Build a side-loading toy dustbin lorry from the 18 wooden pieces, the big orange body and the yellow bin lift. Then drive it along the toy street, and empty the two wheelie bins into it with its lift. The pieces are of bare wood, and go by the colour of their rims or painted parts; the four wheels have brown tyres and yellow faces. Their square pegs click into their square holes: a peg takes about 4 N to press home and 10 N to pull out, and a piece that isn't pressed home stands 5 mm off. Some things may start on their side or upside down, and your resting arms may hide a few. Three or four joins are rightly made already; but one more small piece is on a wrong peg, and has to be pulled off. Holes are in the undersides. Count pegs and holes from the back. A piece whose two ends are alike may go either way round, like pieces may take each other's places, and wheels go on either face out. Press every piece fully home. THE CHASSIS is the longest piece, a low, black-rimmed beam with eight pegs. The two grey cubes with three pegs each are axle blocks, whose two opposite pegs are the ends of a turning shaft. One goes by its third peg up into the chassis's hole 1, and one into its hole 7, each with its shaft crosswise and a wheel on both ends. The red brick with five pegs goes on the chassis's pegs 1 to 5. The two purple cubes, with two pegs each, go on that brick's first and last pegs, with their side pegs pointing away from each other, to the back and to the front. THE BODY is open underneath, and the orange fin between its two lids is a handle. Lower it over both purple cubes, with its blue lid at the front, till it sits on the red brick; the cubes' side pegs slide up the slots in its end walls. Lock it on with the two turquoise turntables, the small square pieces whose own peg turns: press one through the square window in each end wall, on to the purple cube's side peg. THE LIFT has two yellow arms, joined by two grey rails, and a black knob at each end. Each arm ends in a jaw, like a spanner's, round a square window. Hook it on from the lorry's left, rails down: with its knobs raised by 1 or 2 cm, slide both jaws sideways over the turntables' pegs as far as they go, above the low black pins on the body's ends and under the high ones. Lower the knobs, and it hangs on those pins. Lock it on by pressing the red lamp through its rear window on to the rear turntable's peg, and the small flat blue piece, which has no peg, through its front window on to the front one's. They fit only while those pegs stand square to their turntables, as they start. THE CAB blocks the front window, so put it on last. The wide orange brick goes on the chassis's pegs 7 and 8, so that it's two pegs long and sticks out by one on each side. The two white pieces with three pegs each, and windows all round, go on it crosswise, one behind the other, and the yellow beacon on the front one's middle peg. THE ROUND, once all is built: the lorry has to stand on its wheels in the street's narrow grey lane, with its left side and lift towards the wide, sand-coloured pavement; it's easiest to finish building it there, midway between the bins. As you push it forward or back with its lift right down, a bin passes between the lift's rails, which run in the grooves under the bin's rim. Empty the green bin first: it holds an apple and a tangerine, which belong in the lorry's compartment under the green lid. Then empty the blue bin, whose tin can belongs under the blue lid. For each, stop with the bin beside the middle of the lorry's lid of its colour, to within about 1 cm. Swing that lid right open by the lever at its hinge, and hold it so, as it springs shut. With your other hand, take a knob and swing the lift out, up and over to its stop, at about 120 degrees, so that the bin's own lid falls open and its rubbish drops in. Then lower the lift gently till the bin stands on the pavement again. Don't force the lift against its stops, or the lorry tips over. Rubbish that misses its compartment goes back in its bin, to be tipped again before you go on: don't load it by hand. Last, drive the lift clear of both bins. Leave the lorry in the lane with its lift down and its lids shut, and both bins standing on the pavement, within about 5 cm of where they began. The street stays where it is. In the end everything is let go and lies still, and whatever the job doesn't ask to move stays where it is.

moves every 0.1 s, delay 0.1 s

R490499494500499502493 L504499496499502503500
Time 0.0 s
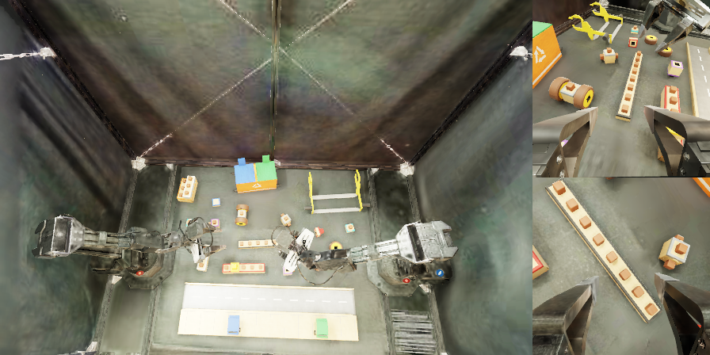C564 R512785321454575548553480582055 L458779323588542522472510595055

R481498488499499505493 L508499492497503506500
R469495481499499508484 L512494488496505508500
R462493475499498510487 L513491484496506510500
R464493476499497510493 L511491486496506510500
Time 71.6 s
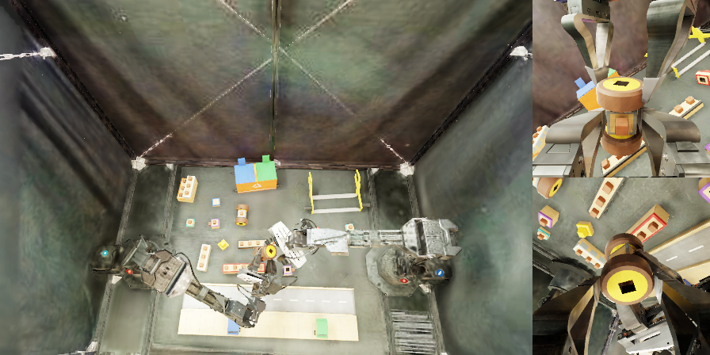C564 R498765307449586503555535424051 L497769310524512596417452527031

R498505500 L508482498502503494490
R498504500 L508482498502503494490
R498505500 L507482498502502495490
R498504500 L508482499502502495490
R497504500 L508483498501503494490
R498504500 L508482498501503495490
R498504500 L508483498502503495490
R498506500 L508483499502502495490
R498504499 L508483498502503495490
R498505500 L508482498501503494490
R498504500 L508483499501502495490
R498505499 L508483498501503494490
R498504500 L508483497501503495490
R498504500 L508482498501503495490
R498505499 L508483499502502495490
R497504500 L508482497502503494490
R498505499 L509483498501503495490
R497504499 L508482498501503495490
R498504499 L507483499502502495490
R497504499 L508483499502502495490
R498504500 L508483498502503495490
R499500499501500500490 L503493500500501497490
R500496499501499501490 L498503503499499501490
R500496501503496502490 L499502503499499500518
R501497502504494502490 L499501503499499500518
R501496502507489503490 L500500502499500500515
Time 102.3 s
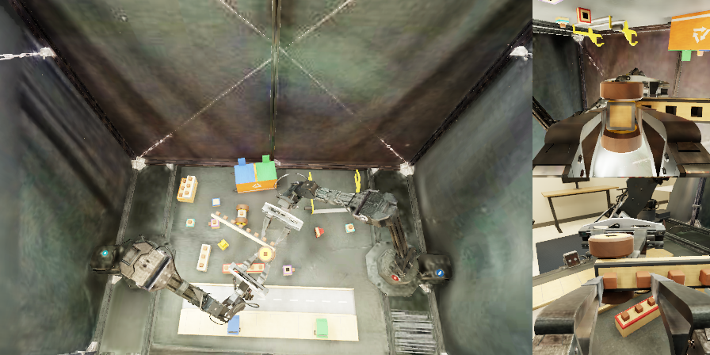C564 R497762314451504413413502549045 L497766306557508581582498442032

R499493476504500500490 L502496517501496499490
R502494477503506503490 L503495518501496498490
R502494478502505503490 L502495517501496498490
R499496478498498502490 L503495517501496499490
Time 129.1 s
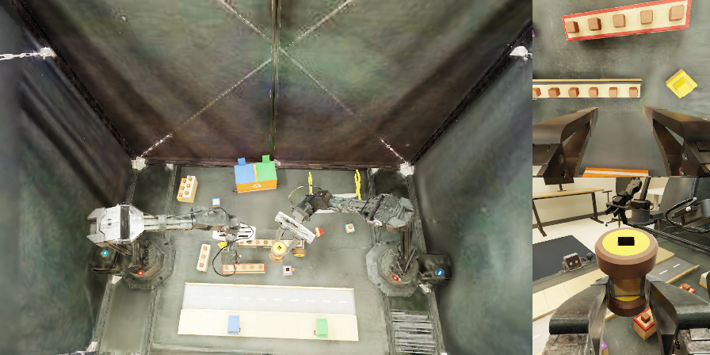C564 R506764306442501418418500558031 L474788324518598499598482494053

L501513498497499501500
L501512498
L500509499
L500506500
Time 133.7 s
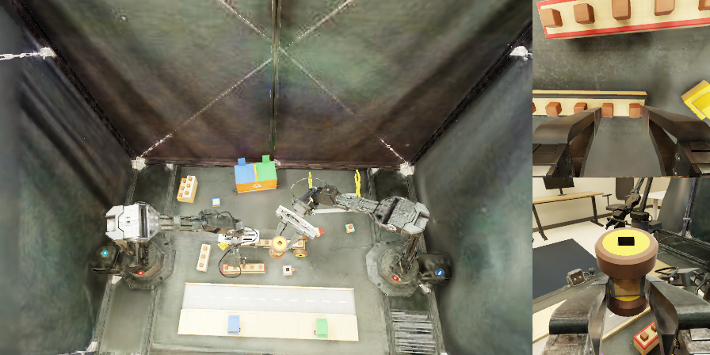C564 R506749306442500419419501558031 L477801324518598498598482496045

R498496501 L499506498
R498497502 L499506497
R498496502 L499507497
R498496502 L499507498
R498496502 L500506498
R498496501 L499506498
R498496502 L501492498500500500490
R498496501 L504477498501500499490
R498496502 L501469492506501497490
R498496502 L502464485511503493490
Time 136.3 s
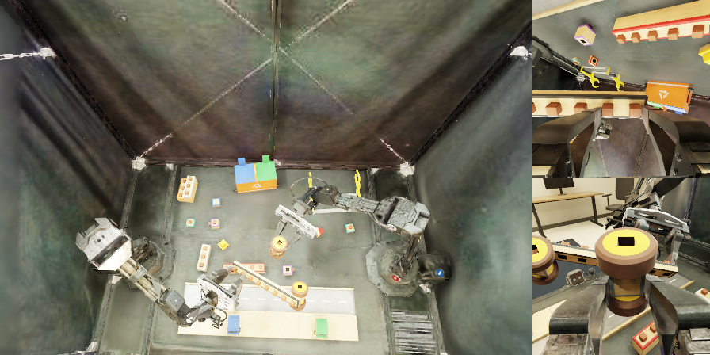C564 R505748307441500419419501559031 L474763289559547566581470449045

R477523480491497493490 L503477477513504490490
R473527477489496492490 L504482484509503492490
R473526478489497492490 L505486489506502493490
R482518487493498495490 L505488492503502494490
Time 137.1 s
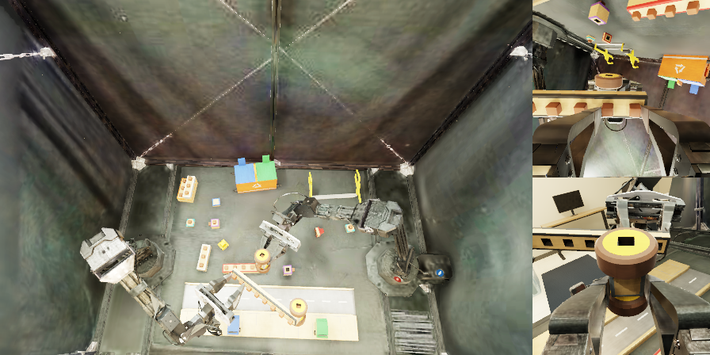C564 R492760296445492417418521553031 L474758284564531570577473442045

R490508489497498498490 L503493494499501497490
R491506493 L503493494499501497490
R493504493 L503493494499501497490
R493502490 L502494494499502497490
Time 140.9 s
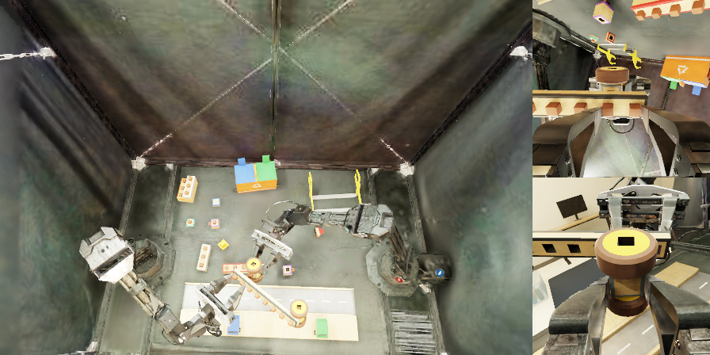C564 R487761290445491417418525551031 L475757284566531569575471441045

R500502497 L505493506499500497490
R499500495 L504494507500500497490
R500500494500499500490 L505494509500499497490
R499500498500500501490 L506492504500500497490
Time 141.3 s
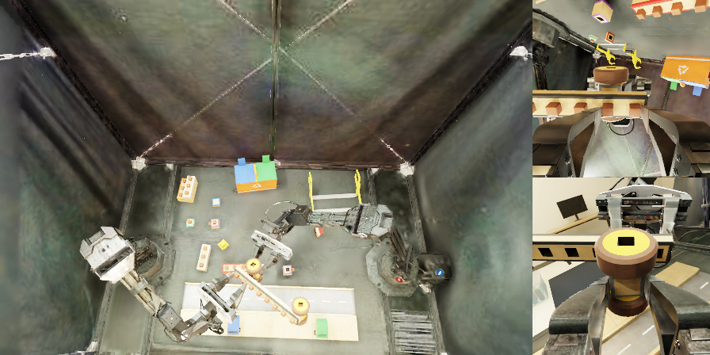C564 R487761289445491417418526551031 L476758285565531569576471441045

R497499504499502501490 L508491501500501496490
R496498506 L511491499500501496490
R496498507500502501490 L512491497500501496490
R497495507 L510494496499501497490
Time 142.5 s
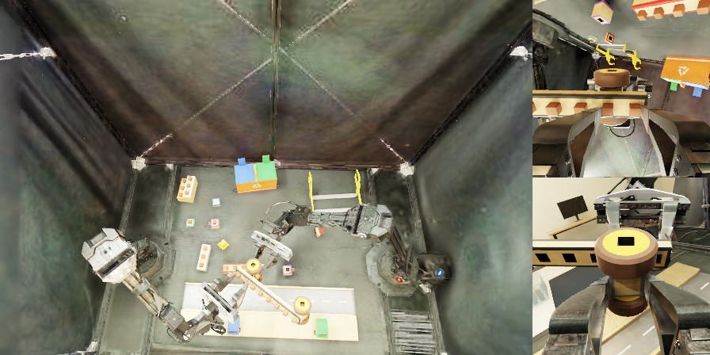C564 R486761290445491417418525551031 L478758285563530572578472443045

R502499487500497500490 L508493510504488496490
R503498484500496501490 L508493513501488498490
R502497483500496501490 L508492515497488501490
R502497483500496501490 L507492514497492500490
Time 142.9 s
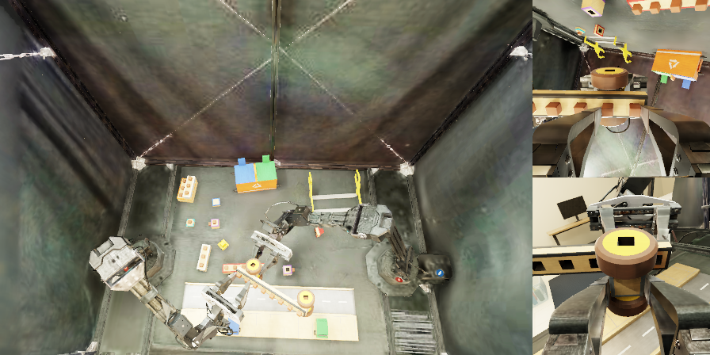C564 R486761290445490417418525551031 L478758286555530578584474452045

R502496480500496501490 L506495515503493497490
R501495478500495501490 L507495518508492494490
R502495478500495501490 L505496519507498492490
R502494477500495501490 L502496518505507492490
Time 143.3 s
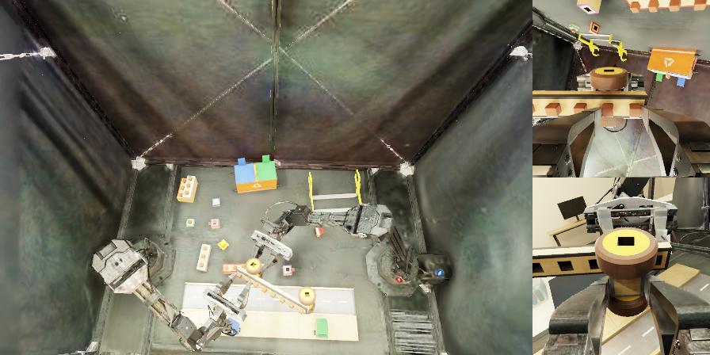C564 R487761290446490417418525551031 L479759286554525581584474452045

R501495478500495501490 L503495517501503496490
R502493477500495502490 L506492516497496500490
R503494476500495502490 L506492514497494500490
R503493475500494502490 L506493514497494499490
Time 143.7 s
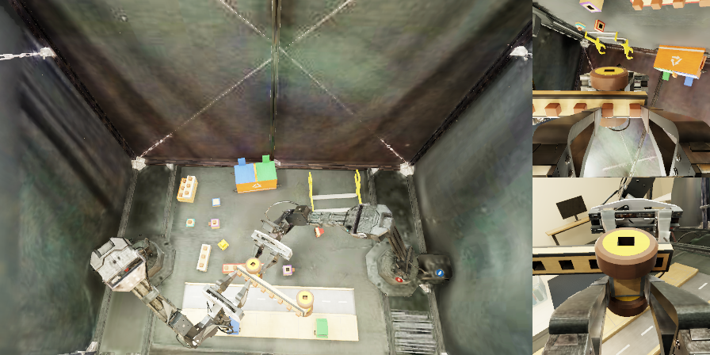C564 R486761290445491417418525551031 L479759287557525578582474449045

R502493476500495501490 L506493514499495498490
R502493476500495502490 L505493515499496497490
R502493477500495502490 L505494515499496497490
R502493476500495502490 L506493514499496497490
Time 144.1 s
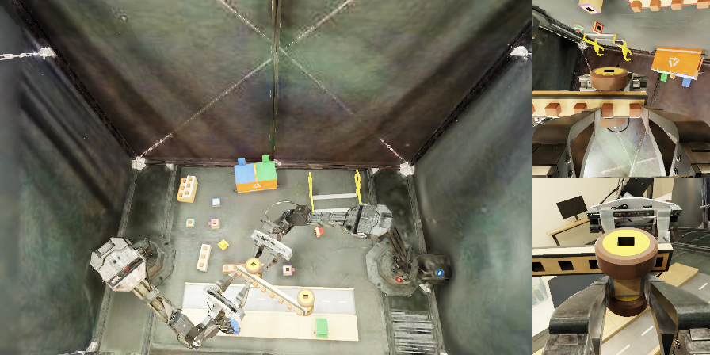C564 R486761290445491417418525551031 L479759287556526578582474449045

R502494476500495502490 L505493515499496497490
R502494476500495502490 L506494515499496497490
R502493475500495501490 L506493515500496497490
R502493477500495502490 L505493515499496497490
R502495476500495501490 L505494515500496498490
R502494476500495502490 L505493514500496498490
R502494477500495501490 L505494515499496498490
R502494478500495501490 L506493515499496497490
R502494477500495501490 L505493515499496497490
R502494476500495502490 L506493514499496497490
R502495476500495502490 L506493515499496497490
R502495476500495501490 L505493515499496497490
R502495476500495501490 L505493515499496497490
R502494476500495501490 L506493515499496497490
R502493476500495502490 L506493514499496497490
R502495476500495501490 L505493515499496497490
R502493477500495502490 L506492515499496497490
R502494477500495501490 L506493515499496497490
R502494475500494502490 L506493515500496497490
R502499490500498500490 L503494504499499497490
R501504504500501499490 L502493494499501497490
R502504503500500499517 L501493494499501497490
R502504502500500499518 L502493495499501497490
R501504501500500499515 L502493496499501497490
R502504501 L503493496500501497490
R502504499 L503492496500501497490
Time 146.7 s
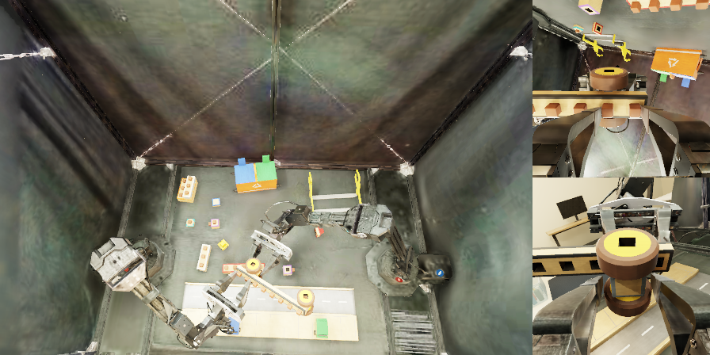C564 R486761290445491417418525551047 L478759287556526578582474450045

R501503501 L502492497500501497490
R502503500 L503492495499501497490
R502503500 L503493496500501497490
R502502500 L503492495500501496490
R502503501 L502492496500501496490
R501503501 L502492496500501496490
R508502510 L503492495500501497490
R514502519 L503492496499501496490
R521503530 L503492495499501496490
R524503537 L503493495499501497490
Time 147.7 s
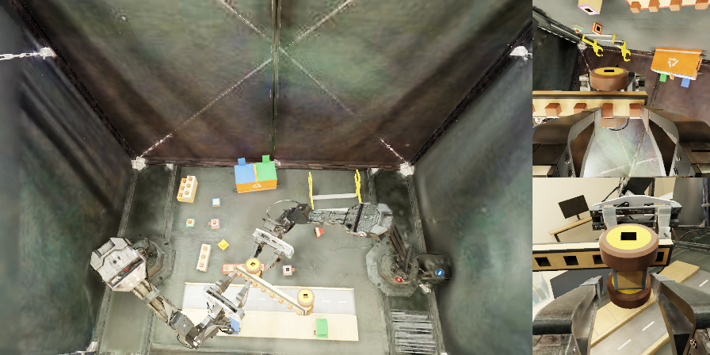C564 R490762294446491417418526551047 L478759287556526579583474450045

R522504528504503496500 L502493496496500498490
R519505520507505492500 L502494496492499499490
R516504509511507489500 L501497494487498502490
R514506506512509487500 L501499493483497503490
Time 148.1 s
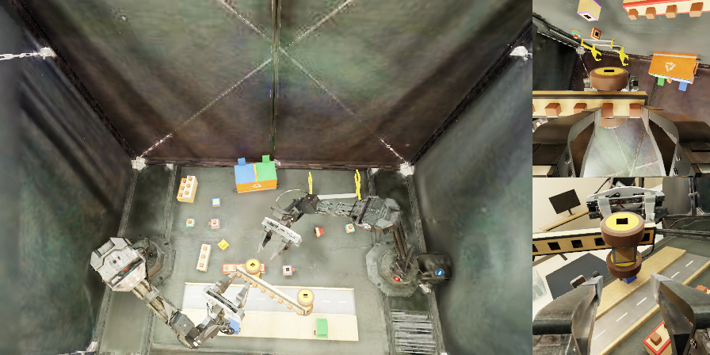C564 R496764303441501419423529557047 L478761286554534577584475453045

R513507503513509486500 L500500492480497504490
R513508503513509486500 L500500493480496504490
R513509503513509485500 L500500492479496505490
R513510503513509485500 L500500492479496505490
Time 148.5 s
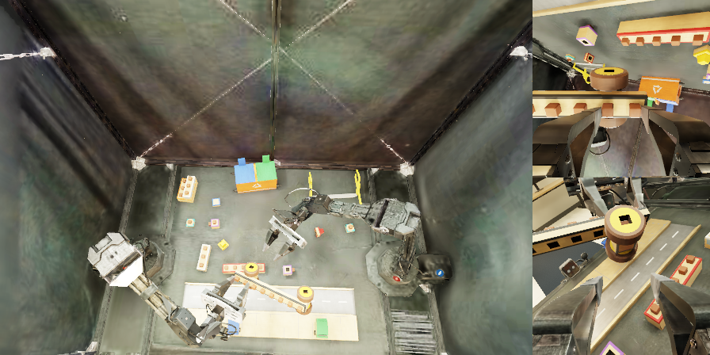C564 R499767304434523428436532570047 L476766283545555570589475463045

R513511503514509485500 L500501493479496505490
R513511502514509485500 L500501492479496505490
R513511503514509486500 L501501491479495505490
R513510503514509486500 L501501491479495505490
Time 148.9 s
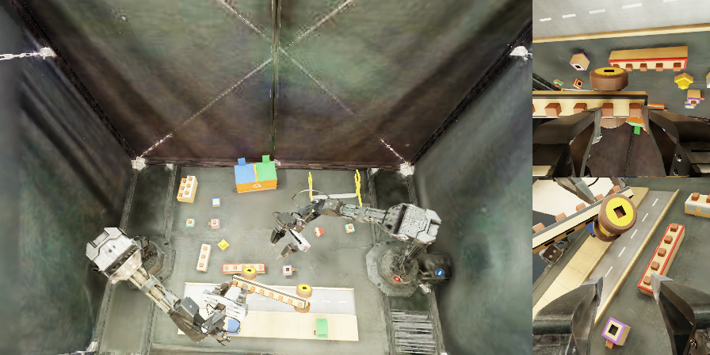C564 R503769306433546442451531582047 L474770281534575557594478473045

R513510504514509486500 L501501490479495505490
R512510504514508486500 L502499490479496504490
R511510504514508486505 L502499490479496505490
R509508506515508487505 L502500491479495505490
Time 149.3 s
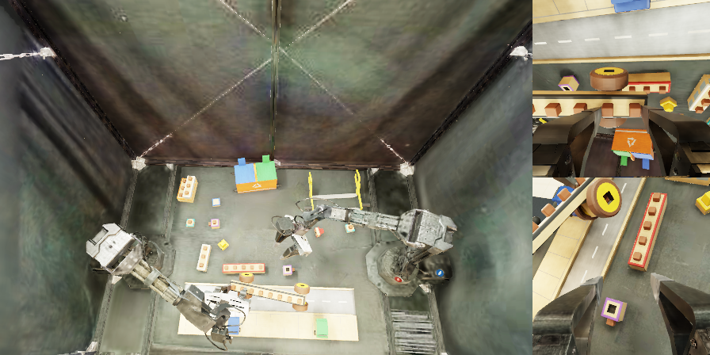C564 R506772307437565458467526591049 L472774278521590539597484484045

R510507506515508487500 L502501490479495505490
R509505508516508487500 L502501490479495505490
R508504507516508488500 L501502490479495505490
R507504508516507488500 L501502491480495506490
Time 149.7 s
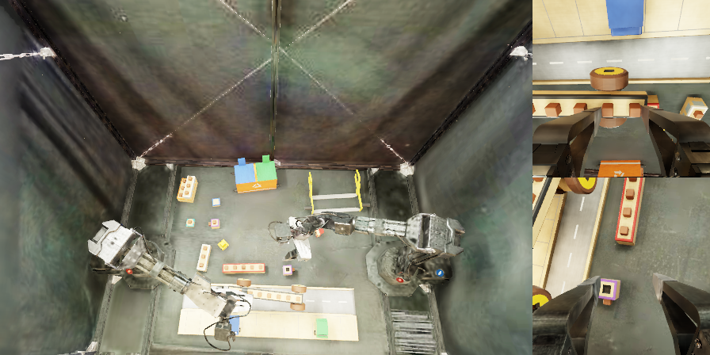C564 R510775308447581476482517597052 L471779275508598518599493493045

R506504507515505489500 L501505492483496504490
R505504507513504490500 L502508494487497503490
R503503506511504492500 L501510495491497502490
R501502506508502495500 L501510497495498501490
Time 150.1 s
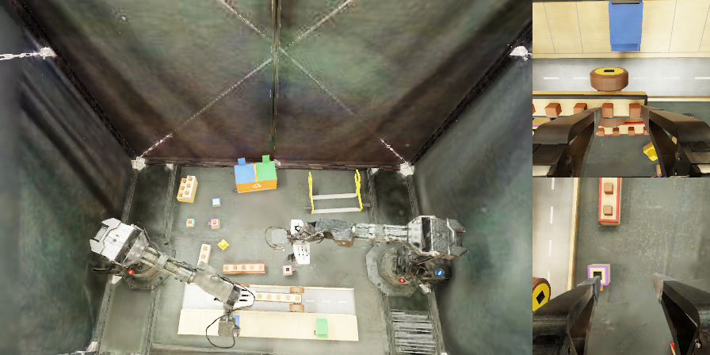C564 R513777310458590492491505599052 L470781273502600501600498498045

R500503505506501497500 L501509498
R499502505504501498500 L501508499
R497502503504501498500 L501507499
R498502502503500498500 L502507498498500499490
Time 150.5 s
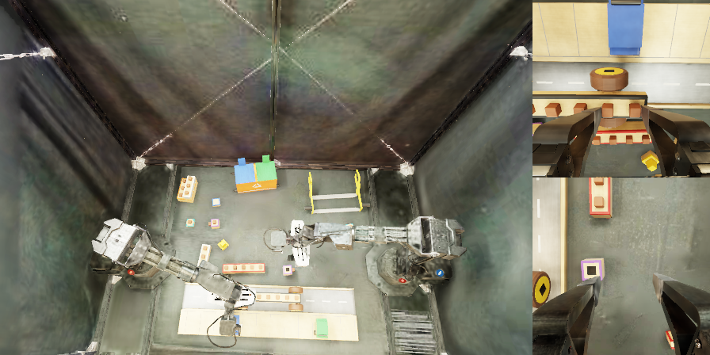C564 R514777311461592496493501600052 L470785273501600500600499499045

R498502503503500498500 L503508499
R498501503 L502506500
R497501503 L503501500
R497502501
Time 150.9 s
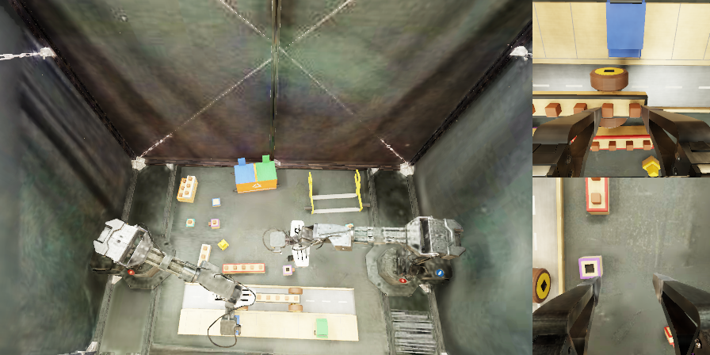C564 R514777311463593498494500600052 L470787273501600499600499499045

R497501502 L502499500
R496501503 L502499500
R497501502
R497501503
R497502502
R497502502
R496501503
R497502502
R497500502
R497501502
R497501502
R497501502
R496500502
R496500502
R497502502
R498502501
R497501502
R496501502
R497501502
R497500502
R497501502
R497501502
R497501502
R497501502 L502501500
R497501502 L504501501501500500490
R497501502 L504504501502500501490
R497502502 L504508501
R497501502 L502510502501500502490
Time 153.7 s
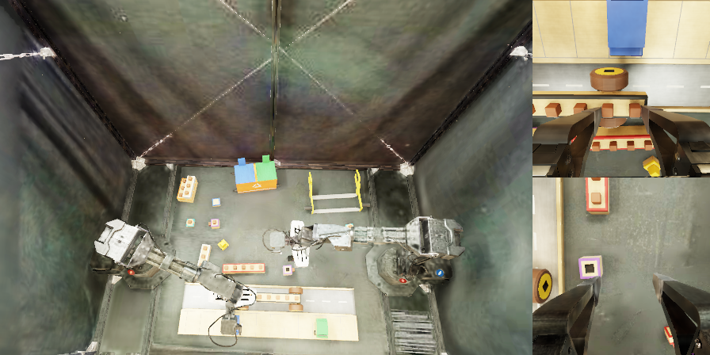C564 R514778311463593498494500600052 L470788273500600500600500498045

R497501502 L500511501
R497501502 L500508496
R496501502 L499506491
R497500502 L498505489500501501490
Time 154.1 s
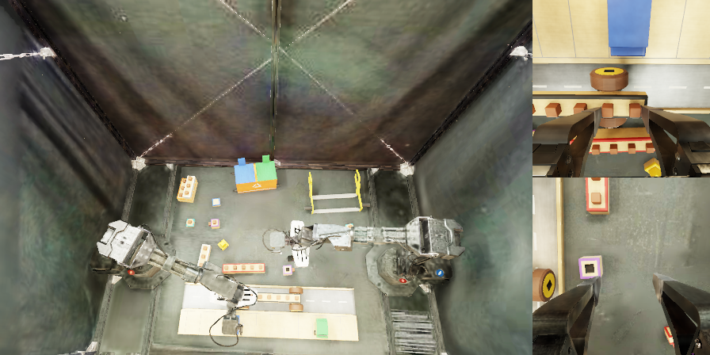C564 R514778311463593498494500600052 L471790273500600500600500499045

R497501502 L499504488
R497501502 L499506492
R497501502 L499507496
R497500503 L500506501501500501490
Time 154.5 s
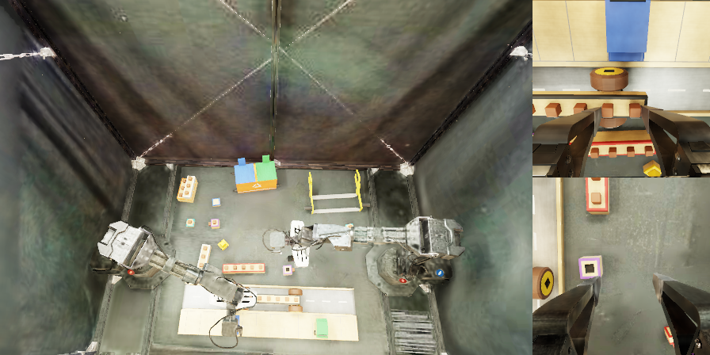C564 R514778311463593498494500600052 L471790272500600500600500498045

R497501502 L499505504
R497502502 L501501503
R496501502 L504499501500499500490
R497501502 L503499500500500499514
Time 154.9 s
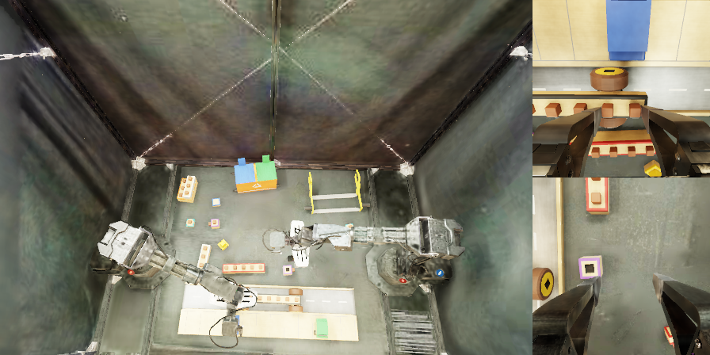C564 R514778311463593498494500600052 L470790273500600501600500498045

R497501502 L504498499500500499510
R497501502 L504499499500499499508
R496501503 L503499499
R496500502 L502500499
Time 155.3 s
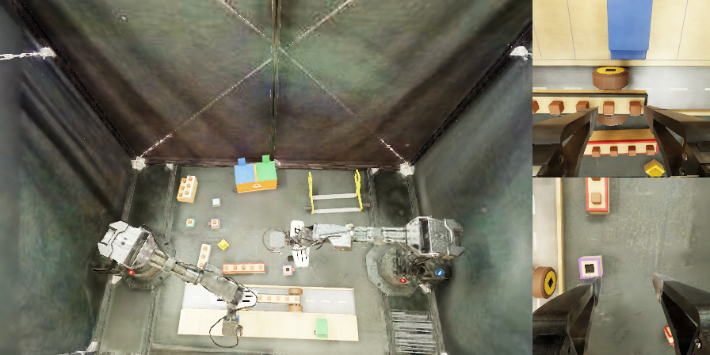C564 R514778311463593498494500600052 L471790273500600500600500498054

R496501502 L502499498
R497501502 L502500498
R497500502 L502499499
R497501502
R497502502
R497500502 L501489499
R496501503 L501477499
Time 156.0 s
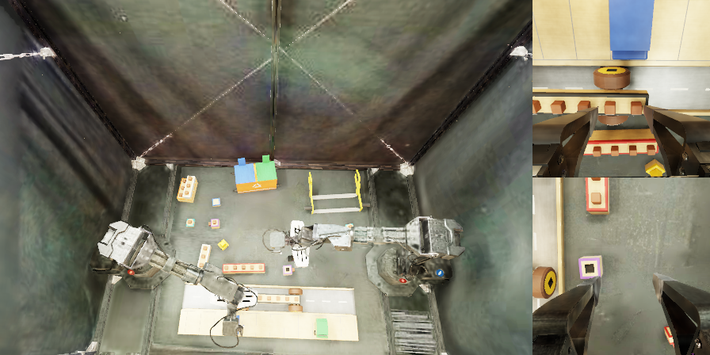C564 R514778311463593498494500600052 L471789273500600501600500498054

R497500502 L500466498500499499500
R497501502 L500458497501498498500
R497501502 L497472498504492496500
R497501502 L494489499508487494500
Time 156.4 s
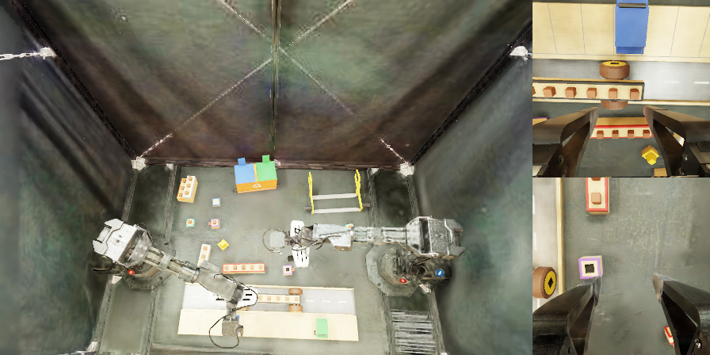C564 R514778311463593498494500600052 L471778274502600503600498504054

R496501502 L494497497509485492500
R497501502 L493501498510485492500
R498501501 L494501499510485492500
R498501502 L494501499510485492500
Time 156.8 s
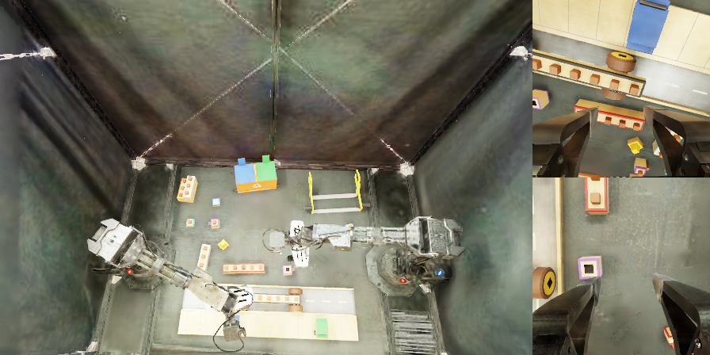C564 R514778311463593498493499600052 L470777273510598516596486525054

R497500502 L494500500509485490500
R497500501 L493501500508486489500
R497500501 L494500500507487487500
R497500501 L494501500507487486500
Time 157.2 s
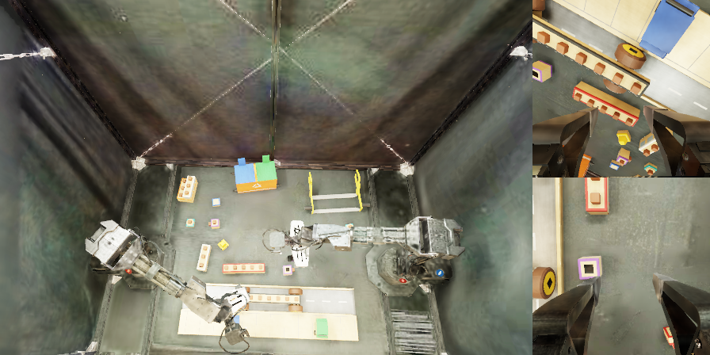C564 R514778311463593498493499600052 L469777274518594528585471543054

R498500501 L495500500506487485500
R498502501 L495500500506488485500
R498501502 L495499500504489484500
R497500502 L495499500503490483500
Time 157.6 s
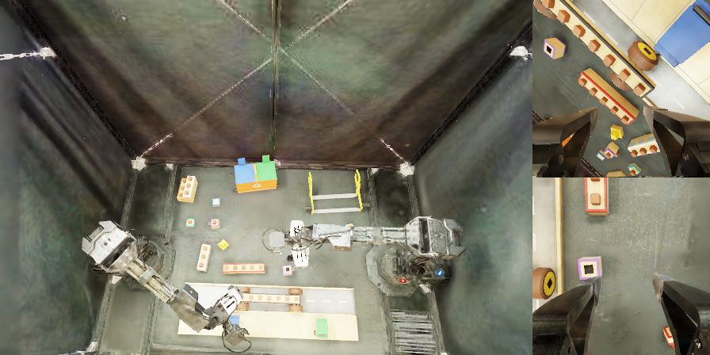C564 R514778311463593498494499600052 L468777274529588538569453556054

R498502501 L495500501501491482500
R498500502 L495500499500492481500
R498500501 L495500500499492481500
R498501502 L496499500499493481500
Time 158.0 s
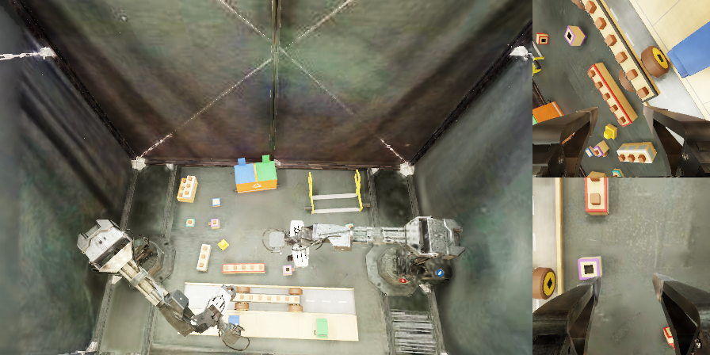C564 R514778311463593498494499600052 L467777274543580542547440565054

R498501502 L496500499497494481500
R498500501 L495500500496495481500
R498501501 L495500499494496481500
R498501501 L495500500493497481500
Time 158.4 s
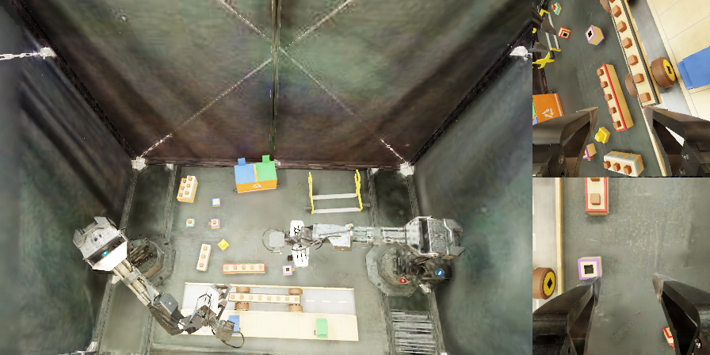C564 R514778311463593498494499600052 L465776274557571542524437573054

R499502501 L495501499492499482500
R498502501 L494502499492499483500
R498501501 L494502499490500484500
R498500502 L494502499489501484500
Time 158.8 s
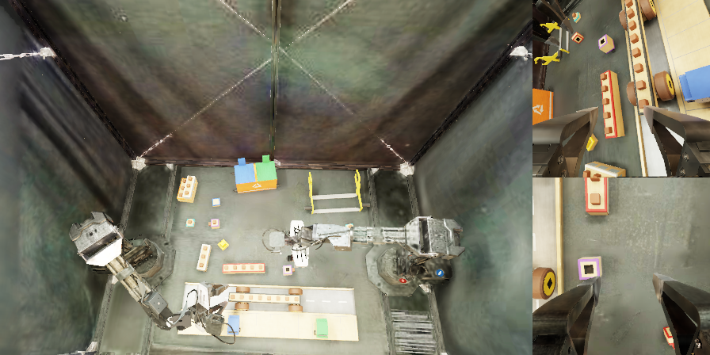C564 R514778311463593498494499600052 L464776274570562536507444583054

R498501501 L494502499488502485500
R498501501 L494502498487504486500
R498501502 L494502498486505488500
R498500501 L494503498485505489500
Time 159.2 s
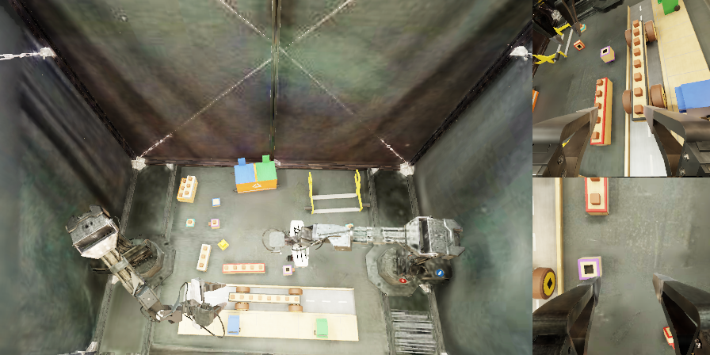C564 R514778311463593498494499600052 L463775274581554524498462592054

R498501502 L494503499485505491500
R497500501 L494504499484505493500
R498500501 L494504500484506494500
R498500501 L493505502484505494500
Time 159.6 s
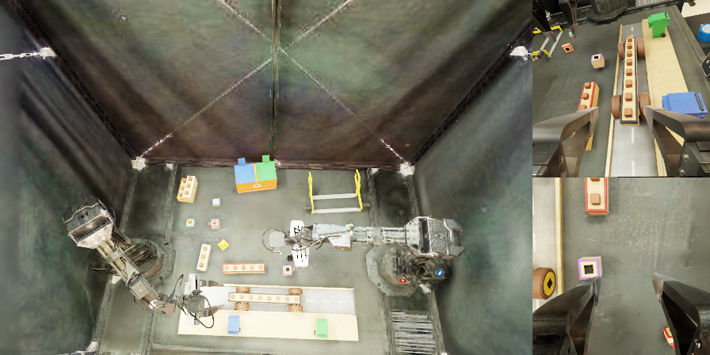C564 R514778311463593498494499600052 L461775273587549508499486599054

R498501502 L495517502488505496500
R498502501 L497529503493504498500
R498501501 L498528503499503500500
R498501502 L503524502502503500500
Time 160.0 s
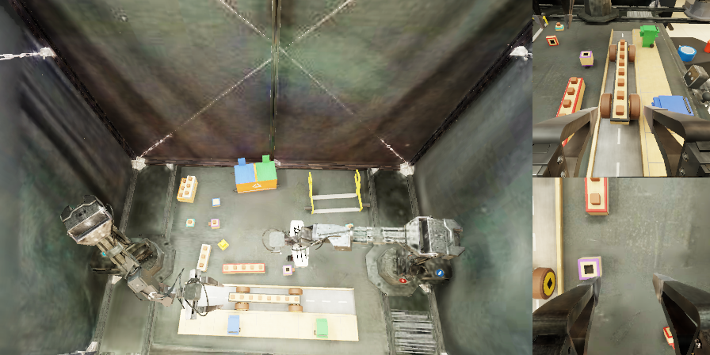C564 R514778311463593498494499600052 L461780273589545498501503600054

L507521502503502500500
R498501501 L508520502504501500500
R498501502 L507518503504501501500
R498501501 L506514501503501501500
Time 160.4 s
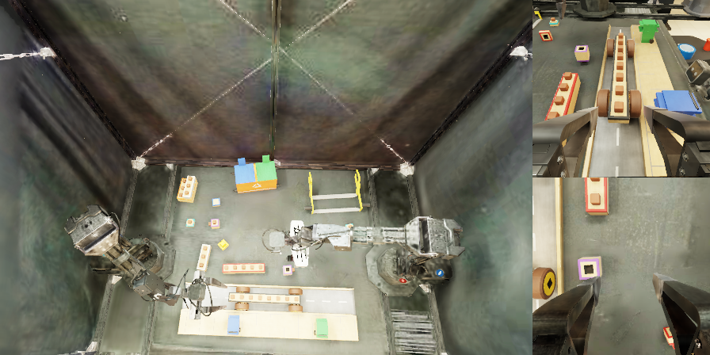C564 R514778311463593498494499600052 L463785272589545497502503600054

R498500502 L506511501
L506511501
R498501501 L506510501
L506511501
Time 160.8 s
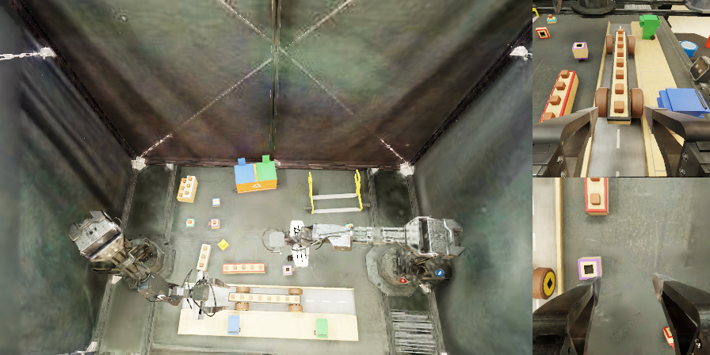C564 R514778311463593498494499600052 L466787272589545497502503600054

L505509501
R498500502 L502506501
R498500501 L501504501
R499501501 L500504501
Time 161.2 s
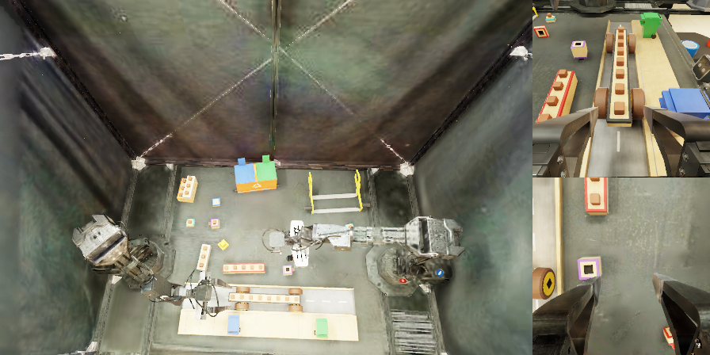C564 R514778311463593498493499600052 L467789272589545497502502600054

L500503501
R498500501 L500504501
R498500501 L500504501
R498500501 L500504501
L500504501
R498500501 L499504502
R499502501 L500504501
L500503501
L500503501
L500504502
L499504501
L500504502
L500503502
L499504501
L500503501
L500503501
L500503501
L500504502
L499504502
L500504502
L500504502
L500503500
L504510502
L509515502
R490503496 L508513502
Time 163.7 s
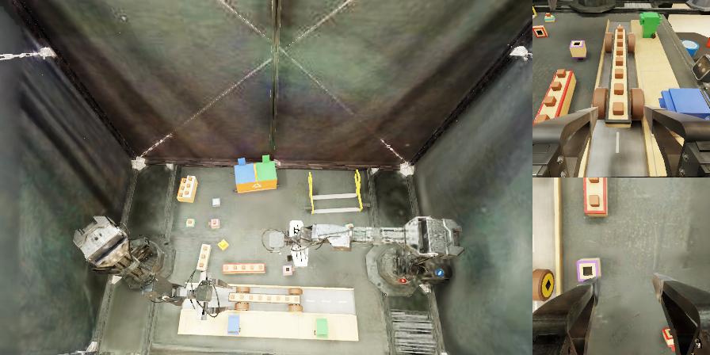C564 R514778311463593499493499600052 L468791272589545497502503600054

R478506493500501501500 L504507501
R468509489 L501504500502501499460
R463510487 L500504501502501500460
R461510486501500501500 L499505501502501500460
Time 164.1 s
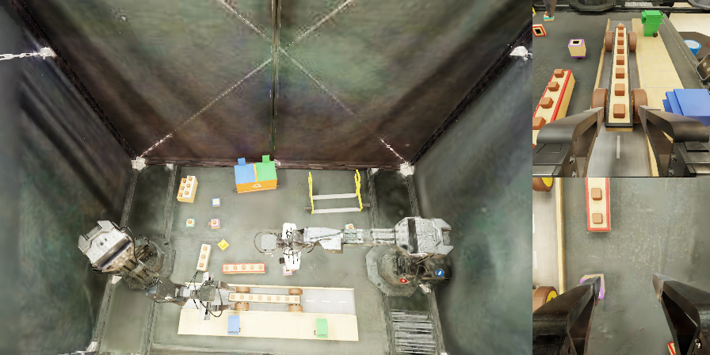C564 R504781308462593499495499600052 L469791272590544497502502600031

R474507492 L499505501502501500470
R473506491501501501500 L498506501502501501470
R468506490 L498504500502501501470
R463508487 L498505501
